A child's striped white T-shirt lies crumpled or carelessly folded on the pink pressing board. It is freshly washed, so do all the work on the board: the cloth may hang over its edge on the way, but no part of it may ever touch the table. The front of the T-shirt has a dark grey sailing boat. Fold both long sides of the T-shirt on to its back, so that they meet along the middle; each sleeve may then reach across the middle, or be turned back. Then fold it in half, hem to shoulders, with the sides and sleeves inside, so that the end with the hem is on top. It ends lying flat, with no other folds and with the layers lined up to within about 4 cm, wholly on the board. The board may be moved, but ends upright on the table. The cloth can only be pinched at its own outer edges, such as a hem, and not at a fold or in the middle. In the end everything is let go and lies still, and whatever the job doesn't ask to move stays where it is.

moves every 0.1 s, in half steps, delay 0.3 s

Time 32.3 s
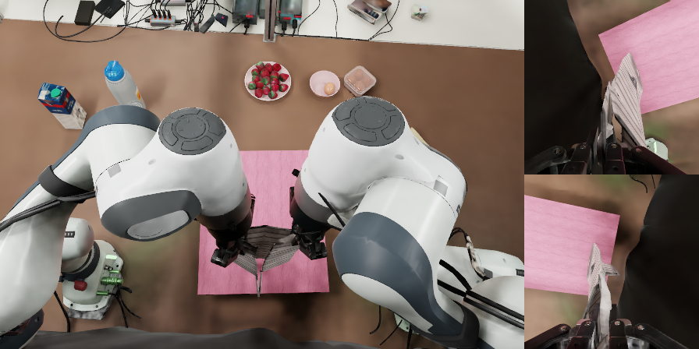C569 R520676282488598486522489403012e612666239 L496685278511598482537513592013e389668257

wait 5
R501500494 L498500495
R501500487500498500490 L500502488499502502490
R501502462497492501490 L498504462496504500490
R500504436495488502490 L498506439493508501490
R501508397491482504490 L495508403489514499490
R501512368488478505490 L494512377485516498490
R503528360485478506490 L492530372485514498490
R509540363487482507490 L493546379485512498490
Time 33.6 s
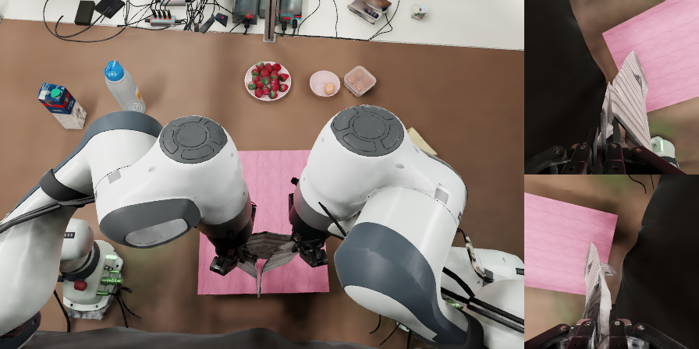C569 R520676277489598485526489404012e614667237 L496685273511597480541514590013e387668256

R508566404490492506490 L497576420489504499490
R506586441493502505490 L500598456494496499490
R502598505496512503490 L502612517500484500490
R499604555499520502490 L502616565506478501490
R497594604500526500490 L501604616511472501490
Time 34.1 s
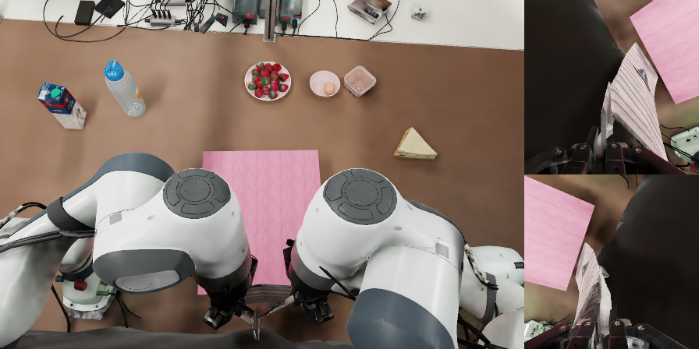C569 R520682255491597477539482410012e619669231 L494689250508595469551523583013e382668253

R496582638502530501490 L497590648513470501490
R497572664505532498490 L495578672515468502490
R499566676509532496490 L492574686519468504490
R499568676509526496490 L491576688519470504490
R498570671509520496490 L490578685519470504490
